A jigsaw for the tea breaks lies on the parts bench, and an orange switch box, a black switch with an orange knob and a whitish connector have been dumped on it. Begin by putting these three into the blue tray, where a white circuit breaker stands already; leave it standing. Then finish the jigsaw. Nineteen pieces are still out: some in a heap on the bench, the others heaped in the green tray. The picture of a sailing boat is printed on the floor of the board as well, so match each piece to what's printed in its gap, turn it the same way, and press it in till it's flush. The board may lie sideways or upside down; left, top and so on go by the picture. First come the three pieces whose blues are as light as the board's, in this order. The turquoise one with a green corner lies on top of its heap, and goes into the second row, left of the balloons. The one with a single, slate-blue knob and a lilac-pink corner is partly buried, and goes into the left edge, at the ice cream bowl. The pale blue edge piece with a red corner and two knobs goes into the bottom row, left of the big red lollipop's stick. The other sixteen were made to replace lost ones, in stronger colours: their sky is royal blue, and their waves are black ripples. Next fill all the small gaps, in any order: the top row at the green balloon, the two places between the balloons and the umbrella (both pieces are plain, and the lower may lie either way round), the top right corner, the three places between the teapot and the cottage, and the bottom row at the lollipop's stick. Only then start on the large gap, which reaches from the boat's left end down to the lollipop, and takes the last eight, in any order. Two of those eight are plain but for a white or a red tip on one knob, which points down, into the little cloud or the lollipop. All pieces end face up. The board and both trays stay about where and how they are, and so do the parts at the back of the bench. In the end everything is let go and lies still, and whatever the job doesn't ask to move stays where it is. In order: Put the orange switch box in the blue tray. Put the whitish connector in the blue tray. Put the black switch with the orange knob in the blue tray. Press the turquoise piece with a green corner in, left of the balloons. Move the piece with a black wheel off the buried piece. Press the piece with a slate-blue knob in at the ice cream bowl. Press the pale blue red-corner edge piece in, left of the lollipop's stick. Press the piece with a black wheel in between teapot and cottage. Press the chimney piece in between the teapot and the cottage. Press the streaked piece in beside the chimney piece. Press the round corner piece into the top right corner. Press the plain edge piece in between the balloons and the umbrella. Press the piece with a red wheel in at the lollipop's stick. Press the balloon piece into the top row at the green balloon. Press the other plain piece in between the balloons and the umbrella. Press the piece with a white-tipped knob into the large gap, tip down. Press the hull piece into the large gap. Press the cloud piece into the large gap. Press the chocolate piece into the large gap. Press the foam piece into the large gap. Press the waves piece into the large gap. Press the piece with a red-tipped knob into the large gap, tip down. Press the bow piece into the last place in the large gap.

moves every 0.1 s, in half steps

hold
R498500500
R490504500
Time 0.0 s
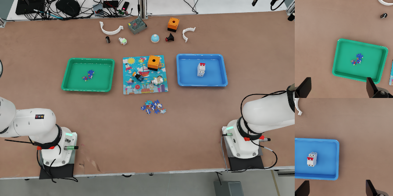C565 R631658446498600496600502503090e625599331 L364646437496600500599504515090e362599320

R482508499
R466520497500502500500
R450528496
R428542495502506500500
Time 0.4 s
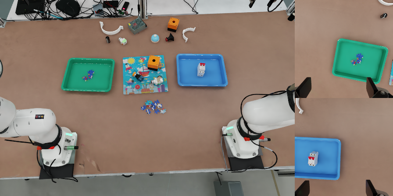C565 R627661446498600495600502504090e625599331 L364646437496600500599504515090e362599320

R410550492502508500500
R388562487504510500500
R375568481504510500500
R355578476504512500500
